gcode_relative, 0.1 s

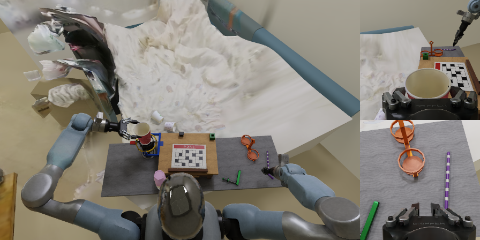R 291 -492 152, 39 0 -92, -11 -99 -5, 22. L 486 197 356, 7 -90 -44, -100 -5 -4, 83. Camera -92 0 1296, 56 -2 -83, -5 -100 -2

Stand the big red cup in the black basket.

T1 G91 G1 X-3.8 Y-12.4 Z-4.6 A-0.8 B0.5 C-1.2 S21.9
T2 G91 G1 X0.0 Y0.0 Z0.0 A0.0 B0.0 C0.0 S75.9
